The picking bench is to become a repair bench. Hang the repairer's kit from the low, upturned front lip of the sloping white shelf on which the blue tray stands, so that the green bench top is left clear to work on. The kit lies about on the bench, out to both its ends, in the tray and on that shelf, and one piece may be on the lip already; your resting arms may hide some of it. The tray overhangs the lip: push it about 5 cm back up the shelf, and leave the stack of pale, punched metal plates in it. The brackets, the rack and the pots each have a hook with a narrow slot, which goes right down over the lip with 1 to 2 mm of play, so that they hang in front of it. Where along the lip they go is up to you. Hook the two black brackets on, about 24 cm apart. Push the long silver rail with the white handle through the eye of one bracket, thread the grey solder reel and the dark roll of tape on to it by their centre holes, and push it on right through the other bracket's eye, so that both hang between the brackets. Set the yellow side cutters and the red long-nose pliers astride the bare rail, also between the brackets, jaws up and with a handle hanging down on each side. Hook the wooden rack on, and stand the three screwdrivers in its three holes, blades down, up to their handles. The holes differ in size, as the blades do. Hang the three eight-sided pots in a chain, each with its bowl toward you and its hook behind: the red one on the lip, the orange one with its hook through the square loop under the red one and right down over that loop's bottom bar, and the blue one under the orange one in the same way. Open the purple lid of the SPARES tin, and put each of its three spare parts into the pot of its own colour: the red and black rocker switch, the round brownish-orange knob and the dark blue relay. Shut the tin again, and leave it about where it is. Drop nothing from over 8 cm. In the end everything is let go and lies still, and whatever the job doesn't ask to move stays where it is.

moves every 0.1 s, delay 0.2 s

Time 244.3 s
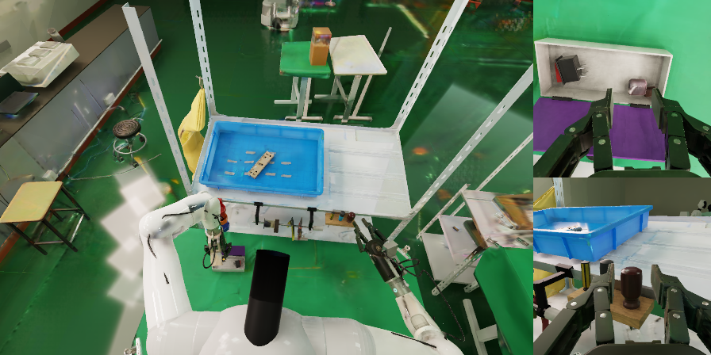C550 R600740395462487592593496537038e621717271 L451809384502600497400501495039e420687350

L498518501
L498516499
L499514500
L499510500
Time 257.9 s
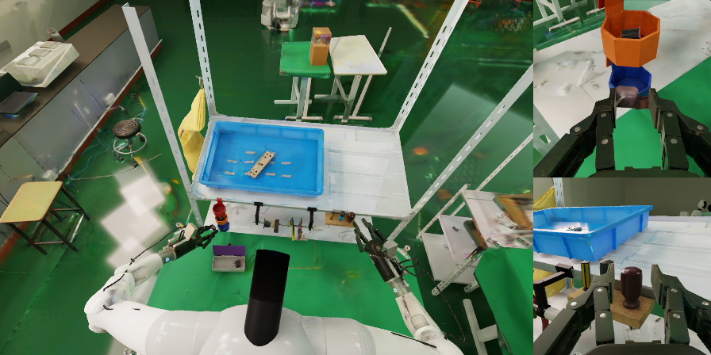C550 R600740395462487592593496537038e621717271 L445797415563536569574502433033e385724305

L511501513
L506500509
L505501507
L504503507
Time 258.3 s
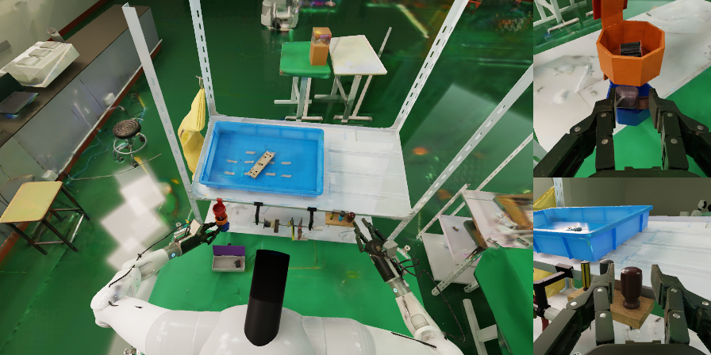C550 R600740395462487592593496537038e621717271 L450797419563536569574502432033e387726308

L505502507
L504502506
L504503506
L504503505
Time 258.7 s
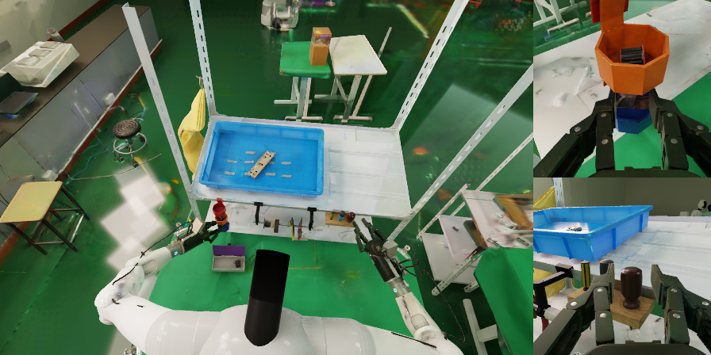C550 R600740395462487592593496537038e621717271 L452798421563536569574502432033e389727310

L503502504
L502502504
L501501502
hold
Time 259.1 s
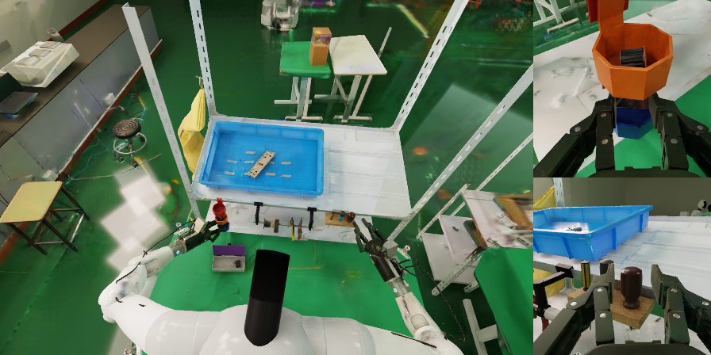C550 R600740395462487592593496537038e621717271 L453799423562536569574502433033e390728311

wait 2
L501499501500500500514
L501499501500500500510
L500500501500500500508
hold
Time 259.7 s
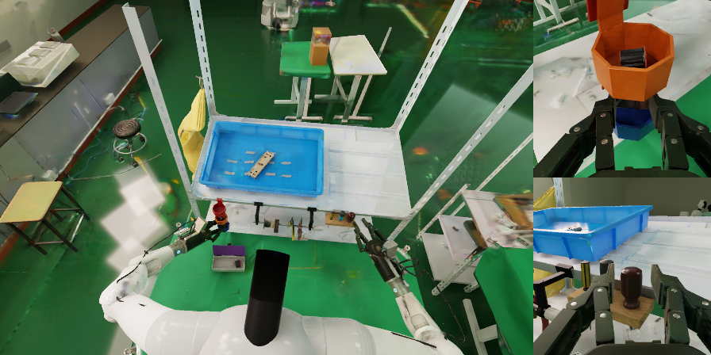C550 R600740395462487592593496537038e621717271 L453799423563536569574502433041e390728311

hold
hold
L499499500
L499499499
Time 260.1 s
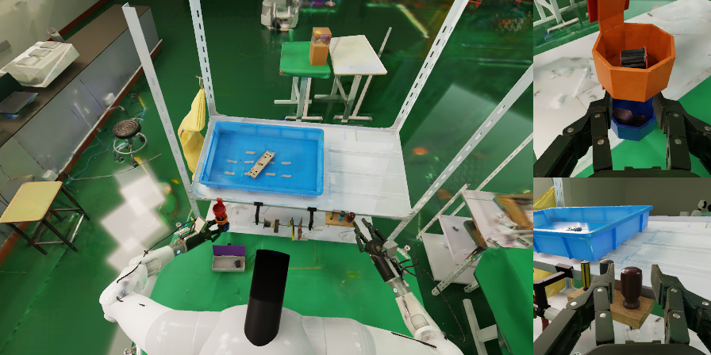C550 R600740395462487592593496537038e621717271 L453799423563536569574502433041e390727311

L496497496
L493495492
L486495486
L482494482
L483492473497502500500
L488490466495505500500
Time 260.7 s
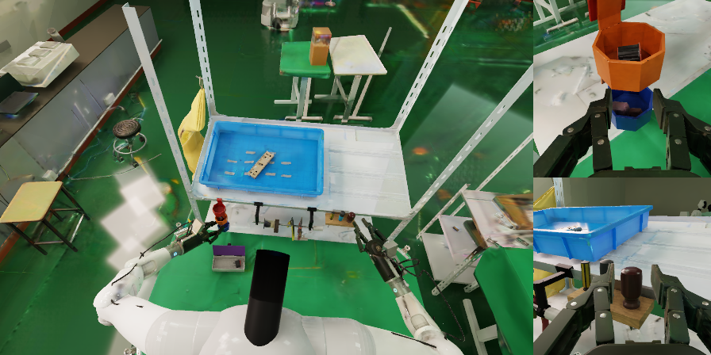C550 R600740395462487592593496537038e621717271 L449797418563536569574502432041e386724308

L498483458490511503500
L509478451484516505500
L512476456483517508500
L514482460482516511500
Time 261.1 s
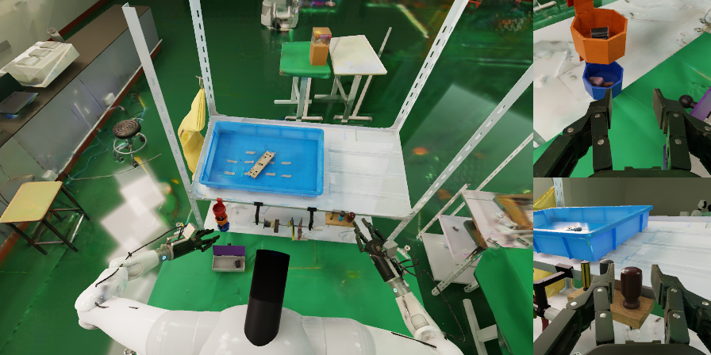C550 R600740395462487592593496537038e621717271 L449791400571547552563490423041e381712306

L516490468482513514500
L516497475483511516500
L517500480485510518500
L518502481486510519500
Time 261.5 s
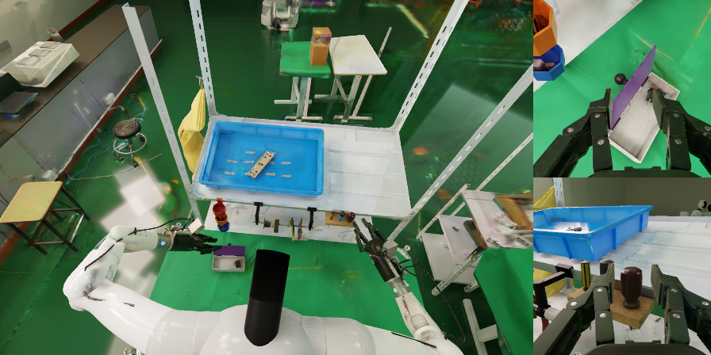C550 R600740395462487592593496537038e621717271 L454787386567571523553477418041e382695316

L518502481489509520500
L517502481490508520500e535474541
L516505485493507520500e540477540
L517507488495506521500
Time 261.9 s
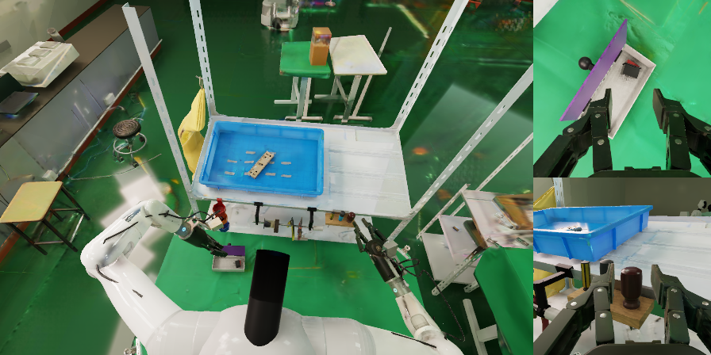C550 R600740395462487592593496537038e621717271 L460788377545589502552476418041e394684332

L517514494498505521500
L517520501501505520500
L516525505504505519500
L517526508506505517500
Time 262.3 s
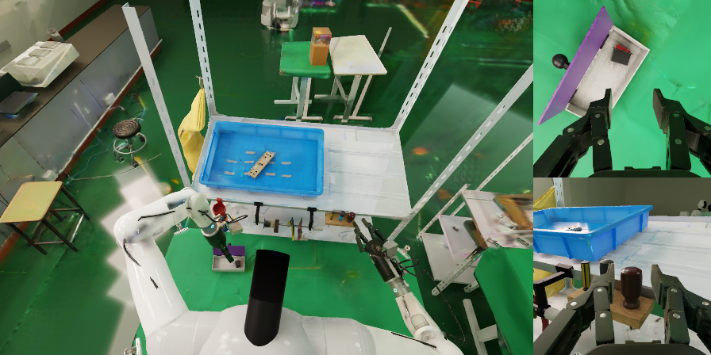C550 R600740395462487592593496537038e621717271 L467793375517599498554489416041e415676346

L513520506506504512500
L509514503504504508500
L504507502502502504500e512510505
L503503500e502510502
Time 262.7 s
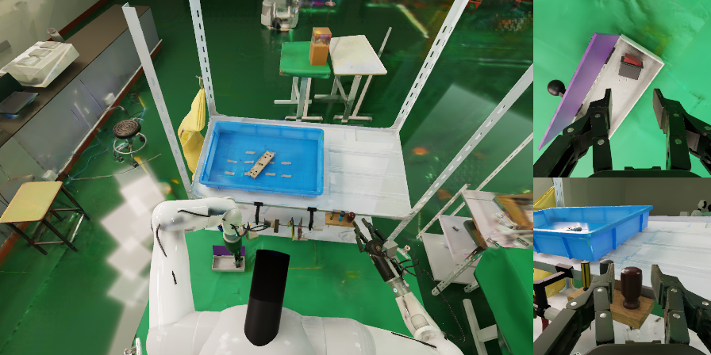C550 R600740395462487592593496537038e621717271 L472801377498600505550506414041e433675353

hold
hold
hold
hold
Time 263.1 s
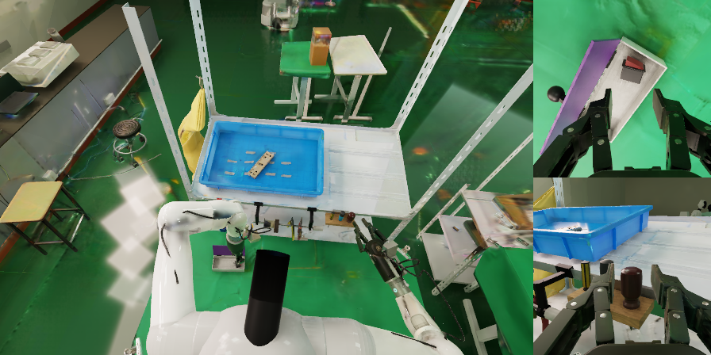C550 R600740395462487592593496537038e621717271 L472802377497600506550507414041e434678354

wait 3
L499507501500500498500
L499513501499500497500
L499519501499500496500
L500521503499499496500
L499519502499499497500e488522499
L499511502e491516499
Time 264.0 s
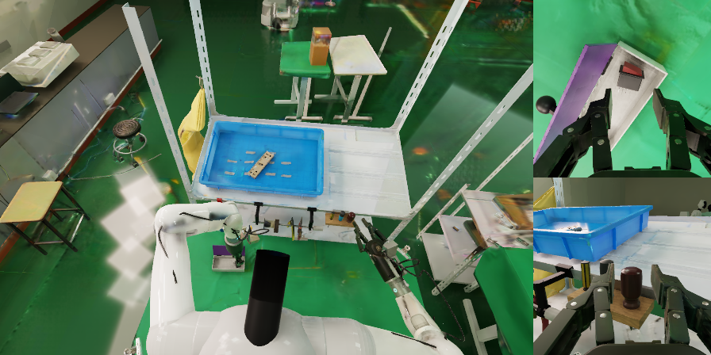C550 R600740395462487592593496537038e621717271 L472809377503600504550503414041e431682353

L499509501
L500509502
L500509501500500499500
L500508501
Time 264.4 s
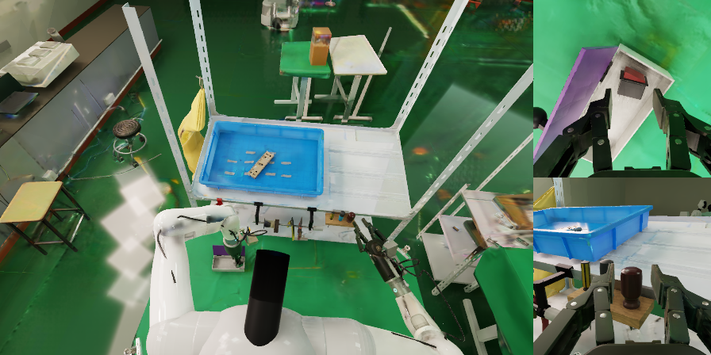C550 R600740395462487592593496537038e621717271 L472813378504600504551501414041e429688353

L499507501
L499508501
L499508501e498511499
L500506501e497510499
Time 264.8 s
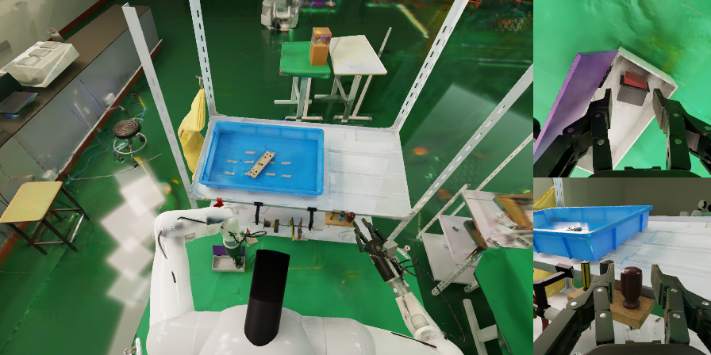C550 R600740395462487592593496537038e621717271 L472816378505600504551501414041e429690353

L500502500500500500460
L499500500500500500460
L500500501500500500468
L500500501500500500468
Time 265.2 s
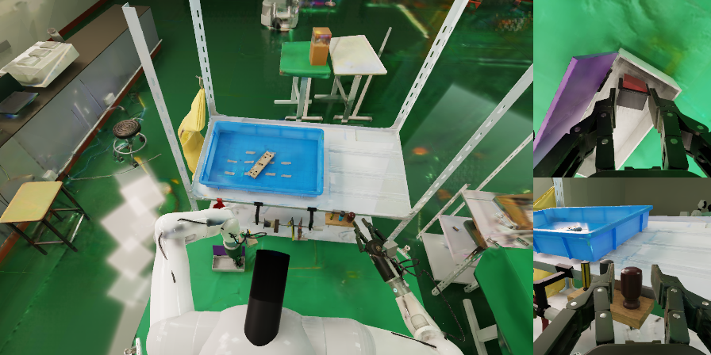C550 R600740395462487592593496537038e621717271 L472818378505600504551501414033e429693353

L500500500500500500468
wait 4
L501495499
L501490498
L499477497
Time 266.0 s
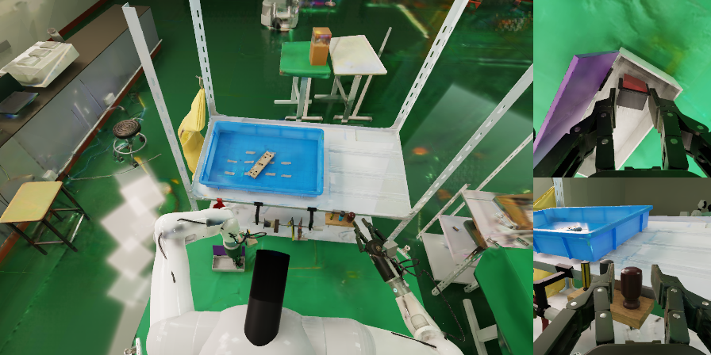C550 R600740395462487592593496537038e621717271 L472817378504600504551501414033e428692353

L498468495499499499490
L494457493498496499490
L490450490497494499490
L485443492496492498490e483471490
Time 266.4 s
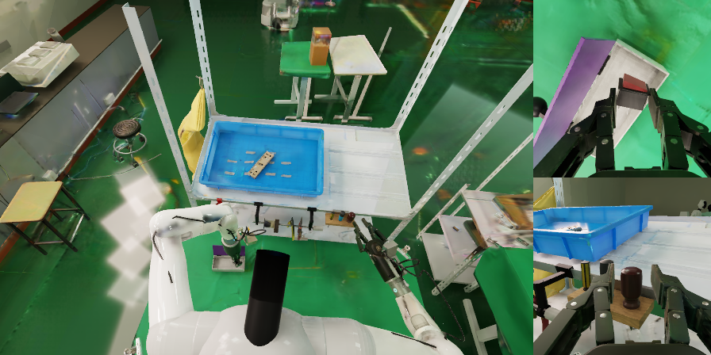C550 R600740395462487592593496537038e621717271 L471805375505600502553499415033e425684352

L482440494496490498490e482469487
L478441505499487497490
L477444513502486496490
L473447523505484495490
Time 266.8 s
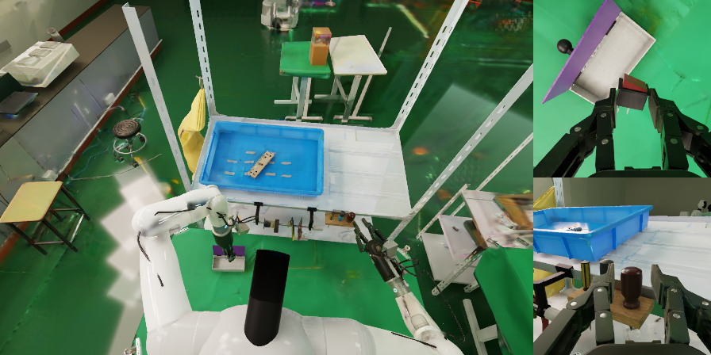C550 R600740395462487592593496537038e621717271 L464782374507600499564494423033e418672347

L473448529507484495490e479469475
L474457537509484495490e483473477
L476466543511485495490
L477480547511487496490
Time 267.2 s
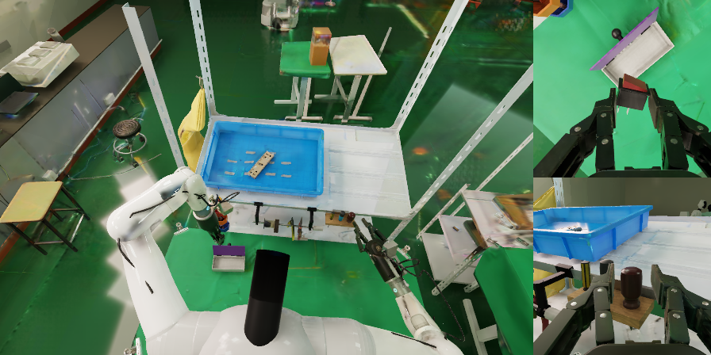C550 R600740395462487592593496537038e621717271 L454762386513599510579496439033e410663340

L478490551511489497490
L485497539508492498490
L489499526505495498490
L495500513502498499490
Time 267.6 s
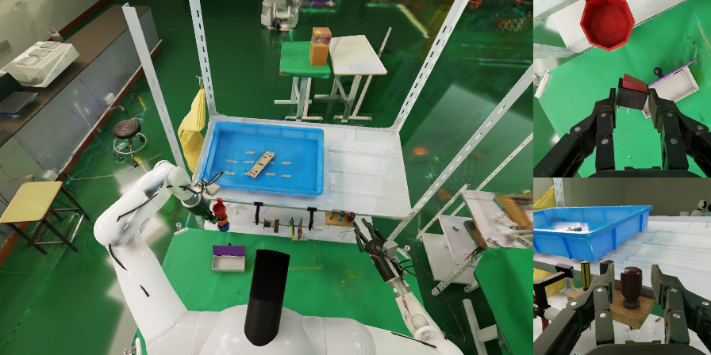C550 R600740395462487592593496537038e621717271 L446756404515595526587499451033e406661336

L497500505e501495498
Le501494498
L501498501
L502498501
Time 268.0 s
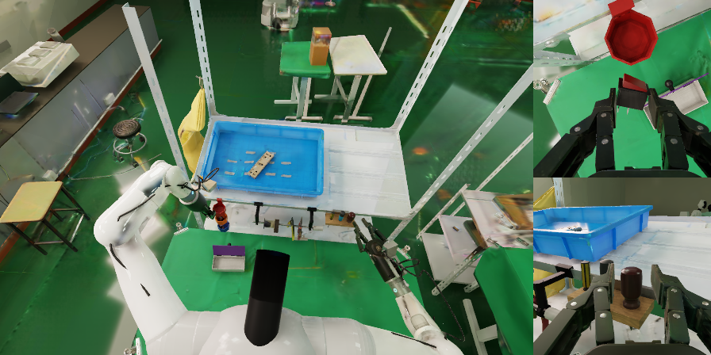C550 R600740395462487592593496537038e621717271 L445757407516595528588499453033e406661336

L501499501
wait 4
L503499504
L504500507
L507501510
L509501513
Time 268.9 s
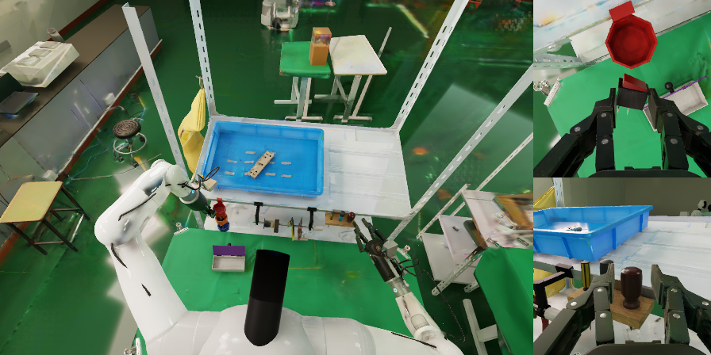C550 R600740395462487592593496537038e621717271 L446756409516595528588500453033e408660338

L510501514
L510501514
L509501512
L508501510
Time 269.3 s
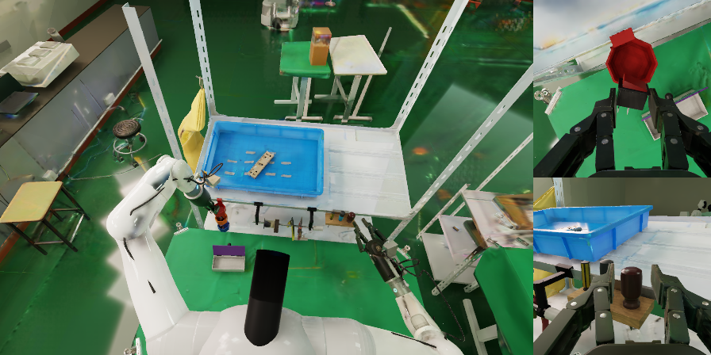C550 R600740395462487592593496537038e621717271 L449756415515595529588500453033e414661341

L505502505
L504503504
L504505504
L504504503
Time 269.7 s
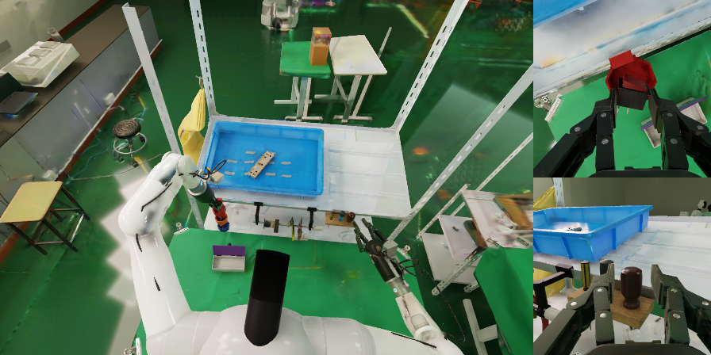C550 R600740395462487592593496537038e621717271 L451757418515595529588500453033e418662344

L503505503
L503506503
L502506502e501499500
L502504502e501498499
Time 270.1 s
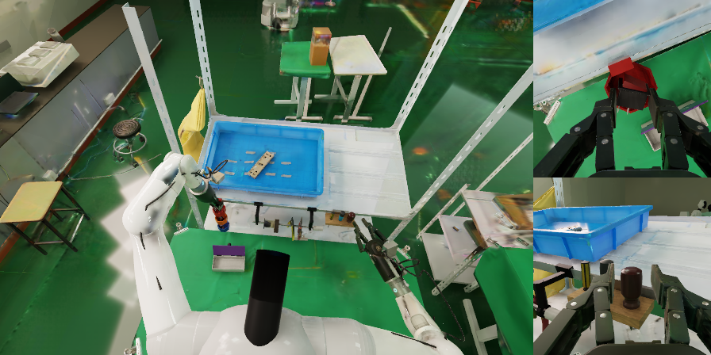C550 R600740395462487592593496537038e621717271 L452759420516595528588499453033e420663345

L501502502
L501501502
hold
hold
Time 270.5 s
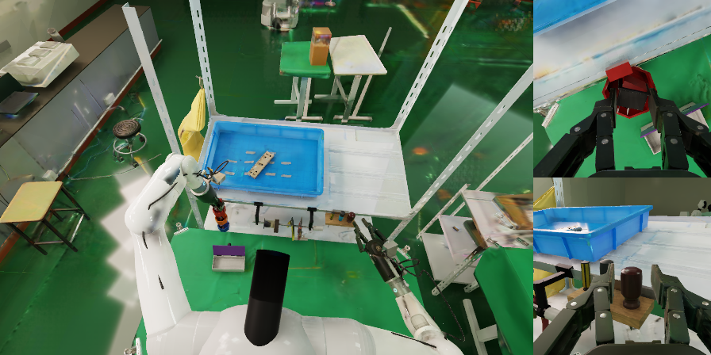C550 R600740395462487592593496537038e621717271 L452760420516595528588499453033e421663345

hold
L501501500500500500514
L501501500500500500510
L500501499500500500508
hold
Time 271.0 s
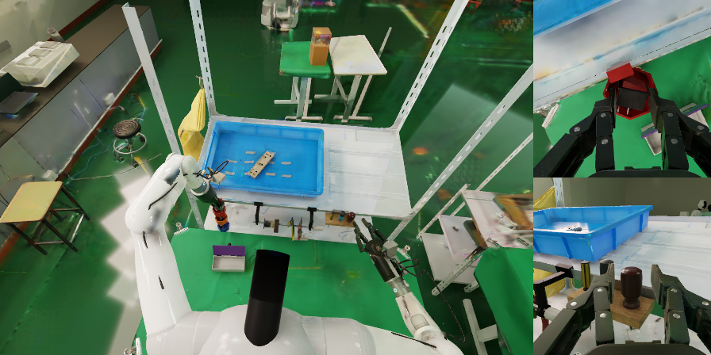C550 R600740395462487592593496537038e621717271 L452760421516595529588499453041e421663346

hold
hold
L498497497
L497494495
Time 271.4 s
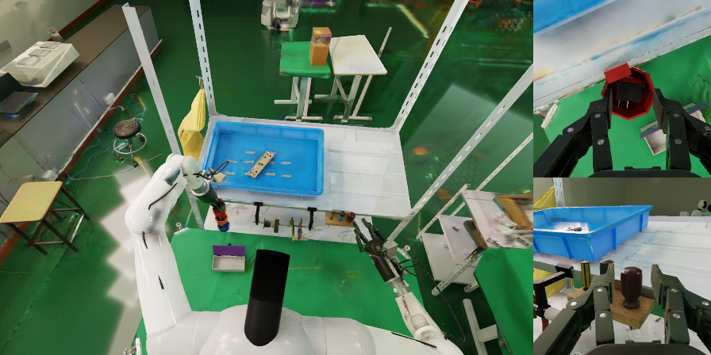C550 R600740395462487592593496537038e621717271 L453760420516595528588499453041e420663345

L493491490
L490491485
L487495478500499499500
L487500474499499498500
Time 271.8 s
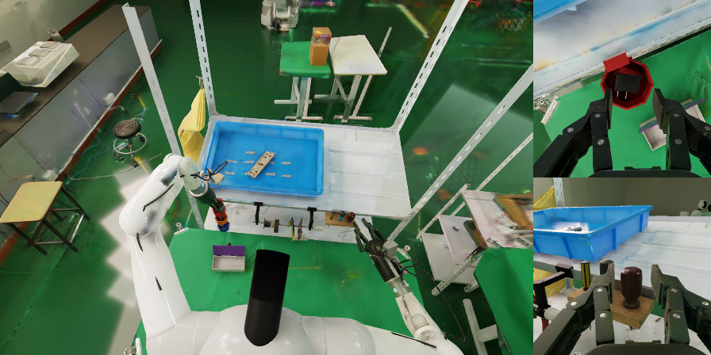C550 R600740395462487592593496537038e621717271 L451758416516595528588499453041e415662342

L490513470496497493488
L495524467493494488488
L501537466490491482476
L507543469489489479482
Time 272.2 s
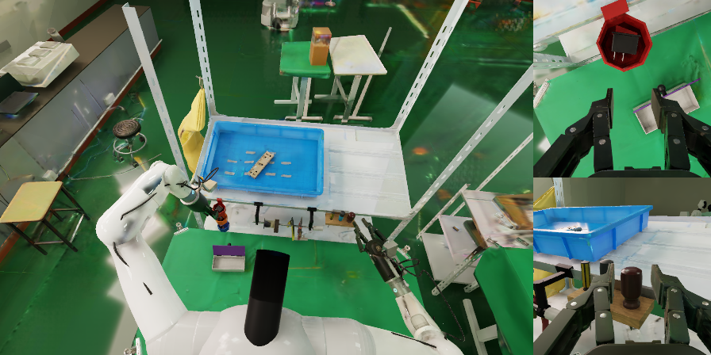C550 R600740395462487592593496537038e621717271 L447762404523594524590488458032e404665336

L507546481491486478484
L508545492494485479492
L507543504497485482500
L507541510498485484500
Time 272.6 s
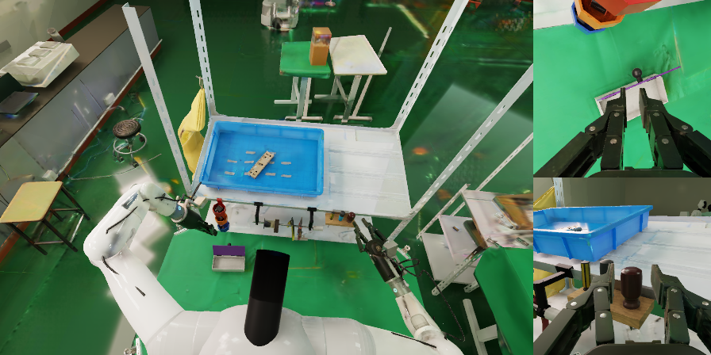C550 R600740395462487592593496537038e621717271 L450780396547586518587457476010e393681331

L505530510499488488500
L503520506499491492500
L503508505500496496500
L501502502
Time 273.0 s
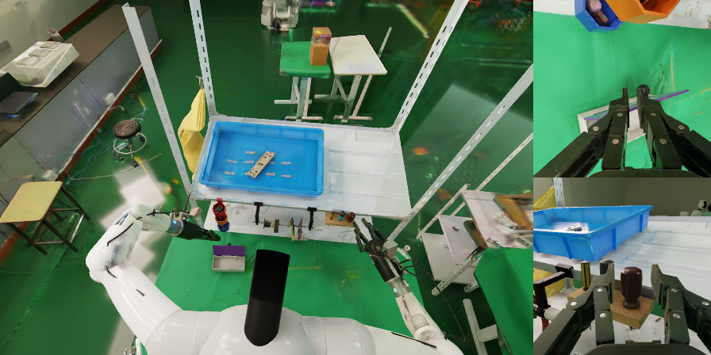C550 R600740395462487592593496537038e621717271 L452793399558578525581442492009e389694328

L501499502
L502499500
hold
hold
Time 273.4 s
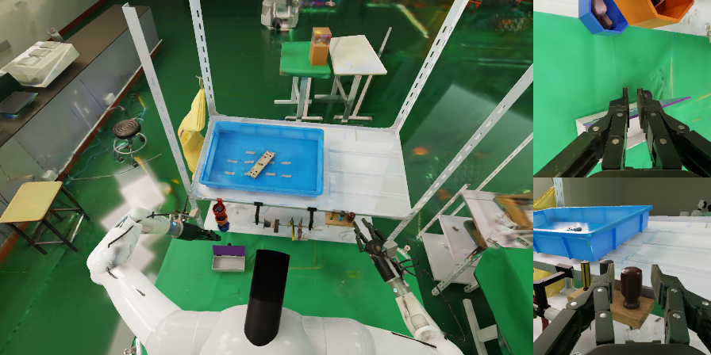C550 R600740395462487592593496537038e621717271 L452794400558577525581441492009e389696328

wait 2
L502503501
L503508502
L505516503
L508522504
L507519499
L506512496
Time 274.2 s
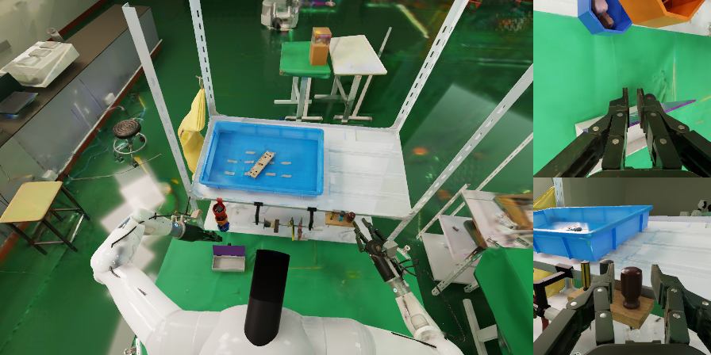C550 R600740395462487592593496537038e621717271 L454799401558577525581441492009e390698328

L503501490499500499500
L500495484
L498493481498501500500
L498494479498501500500
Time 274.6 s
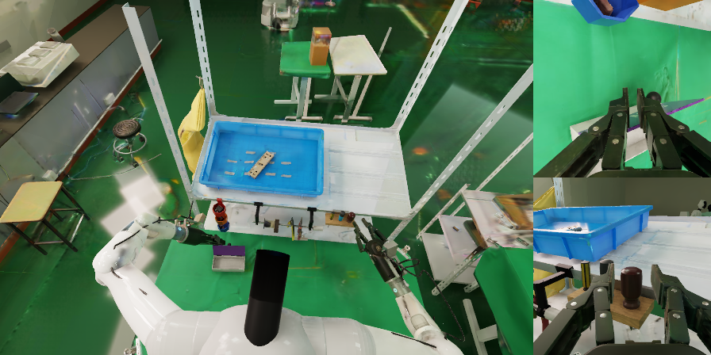C550 R600740395462487592593496537038e621717271 L456801397560576525580440493009e389700327

L498496478497501500500
L497500477497501500500
L498503478497501500500
L498506477496500501500
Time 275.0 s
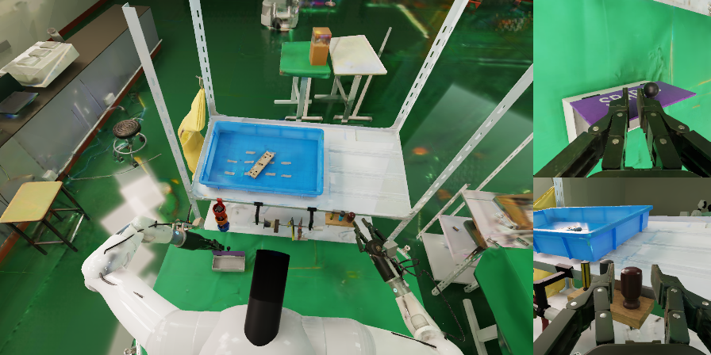C550 R600740395462487592593496537038e621717271 L456799388560577521579439494009e386697323

L498509479496500501500
L498512481497500501500
L498515484497499502500
L498515486497499502500
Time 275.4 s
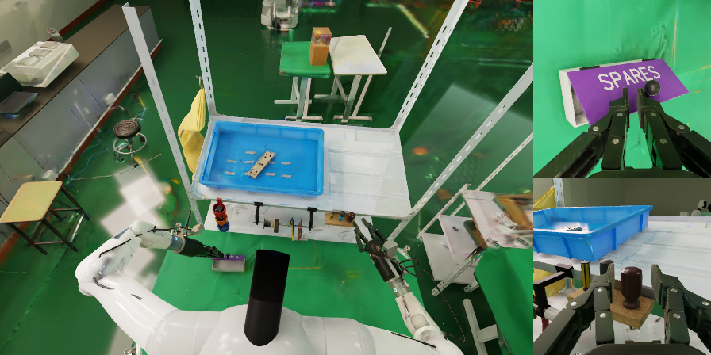C550 R600740395462487592593496537038e621717271 L456801380560578517580439497009e384697320

L498511492
L497510493
L498510494499500502500
L498508495
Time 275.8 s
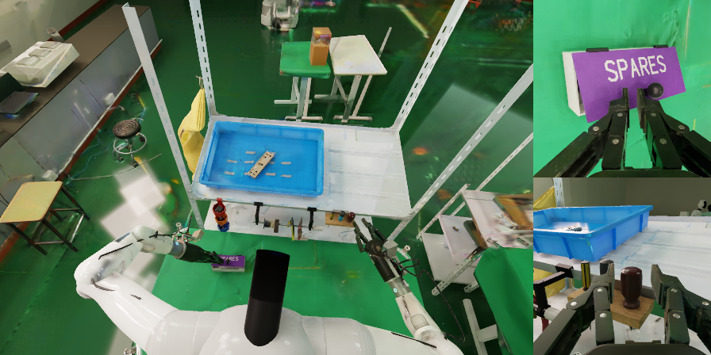C550 R600740395462487592593496537038e621717271 L456806376559579516580441499009e383698319

L499507498
L499507498500499501500
L499508498
L498508497
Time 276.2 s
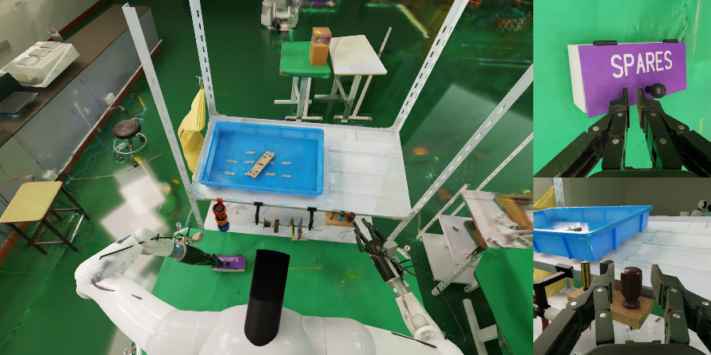C550 R600740395462487592593496537038e621717271 L456809375557580516581442500009e383698318

L498506498
L499504500500499501500
L499502500
L498502499
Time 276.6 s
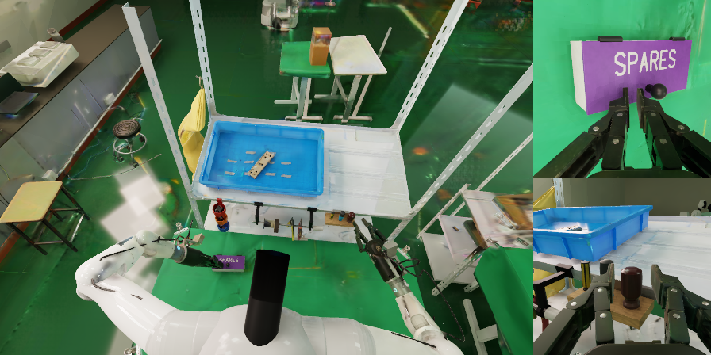C550 R600740395462487592593496537038e621717271 L456810375557581516582442501008e383699318

L497502498
L497502499
L497502499
L497502499
L497502499
L497502499
L498502499
L498502499
L498502499
L498502499
L498502499
L498502499
L498502499
L499502499
L497495499
L495489498
L494477497
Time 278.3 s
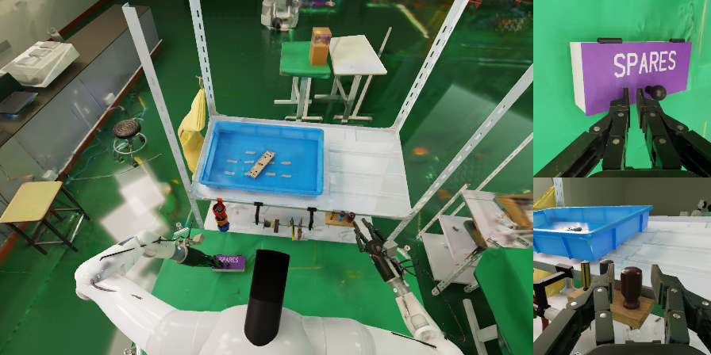C550 R600740395462487592593496537038e621717271 L455810374556581516582443501007e382697317

L495467497
L496466493500501499518
L498469489499502498518
L501472485499502498532
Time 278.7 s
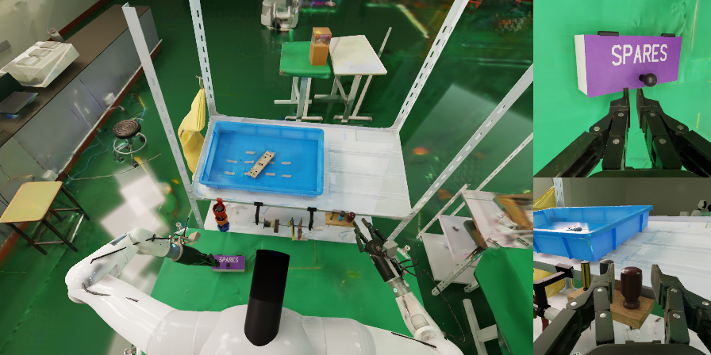C550 R600740395462487592593496537038e621717271 L452800372556581515582443501013e380693314

L502473485499501497523
L503475485499502497532
L503475486499501498521
L504479491499501498519
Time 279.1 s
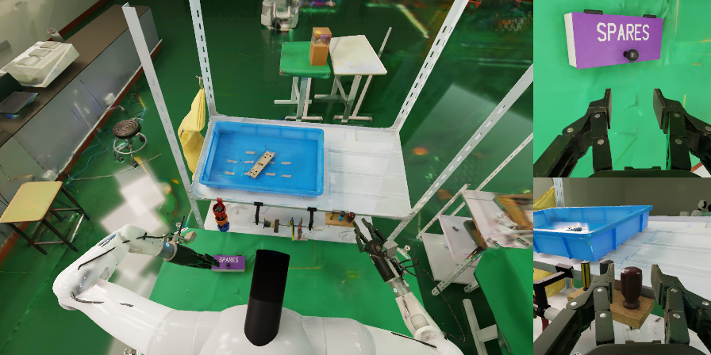C550 R600740395462487592593496537038e621717271 L450791365558581511581441501050e378690309

L502486495500501498510
L503491499500500499506
L504494501
L504496501
